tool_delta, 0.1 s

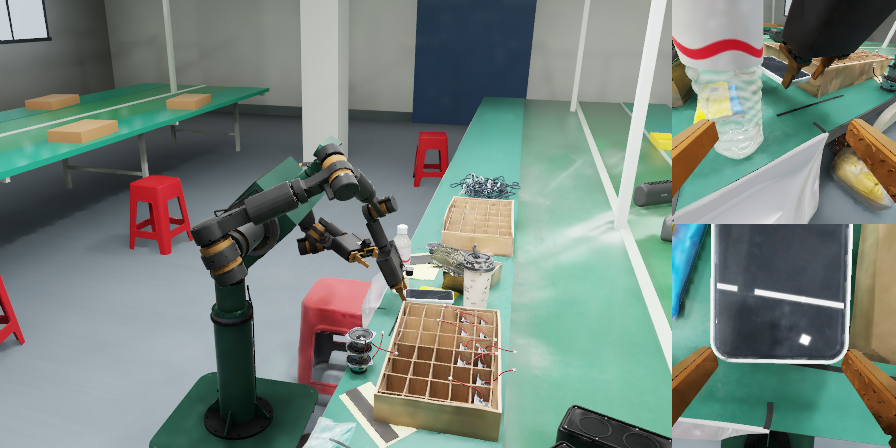R 209 828 1657, 41 91 -7, -16 -1 -99, 72. L 128 799 1818, 61 22 -76, -76 -10 -64, 72. Base. Camera 897, 0 34 94, 100 0 0

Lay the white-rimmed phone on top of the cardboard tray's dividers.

R502505489500500500494 B500500500
